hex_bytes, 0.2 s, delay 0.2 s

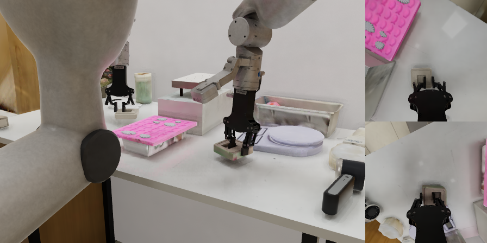R 128 284 761, -8 99 -6, -64 0 77, 31. L -202 273 1086, 0 96 -27, -100 0 2, 18. Camera 325, 0 28 96, 100 0 0

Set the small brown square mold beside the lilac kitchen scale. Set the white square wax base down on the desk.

7F77E98297F77FC826EC67EF80383D7FC800814EFD
